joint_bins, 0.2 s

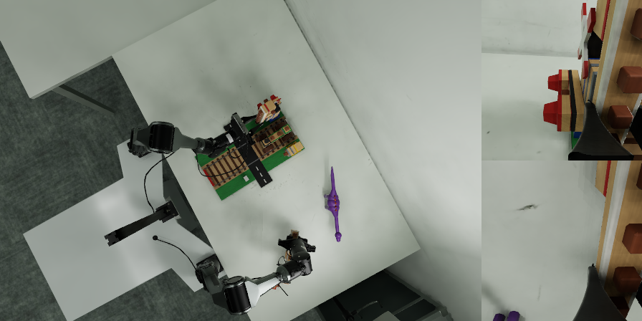R joints -13 107 -71 11 55 110, 364 -347 62, 12 14 -98, -78 63 0, 31. L joints -34 114 -49 -46 -58 20, 460 147 111, 98 7 -20, 7 -100 0, 31. Camera 294 -5 1331, 2 4 -100, 88 -47 0

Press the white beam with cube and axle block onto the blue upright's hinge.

128 128 128 128 128 128 0 128 128 127 128 128 128 0
